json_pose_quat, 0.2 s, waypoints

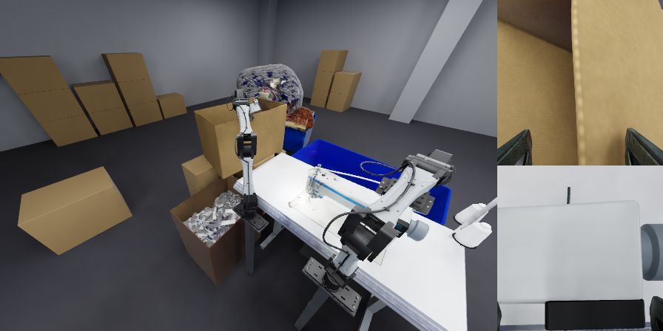R 277 -271 313, 49 0 -87, 1 -100 0, 98. L 354 595 391, 76 36 -54, -11 -74 -66, 63. Camera -417 -184 792, 56 57 -60, 71 -70 0
{"right": {"position": [0.277, -0.271, 0.313], "rotation": [0.000, 0.967, 0.004, 0.255], "gripper": 0.098}, "left": {"position": [0.354, 0.595, 0.391], "rotation": [0.299, -0.856, 0.196, -0.373], "gripper": 0.063}}

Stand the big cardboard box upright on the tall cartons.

{"left": {"position": [0.357, 0.586, 0.379], "rotation": [0.258, -0.874, 0.169, -0.377], "gripper": 0.065}}
